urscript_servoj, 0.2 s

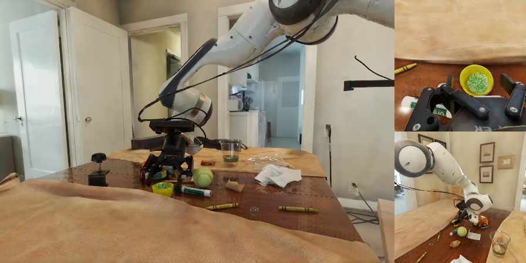R joints -11 55 8 -81 37 104 43, 624 111 32, -29 71 -64, 92 38 0, 88. Camera 187 530 250, 59 -80 -11, -80 -59 -2
servoj([-0.1978, 0.9521, 0.1364, -1.4094, 0.6428, 1.8199, 0.7549])
rq_move(0)

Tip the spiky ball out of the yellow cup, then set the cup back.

servoj([-0.1981, 0.9551, 0.1358, -1.4041, 0.6413, 1.8138, 0.7588])
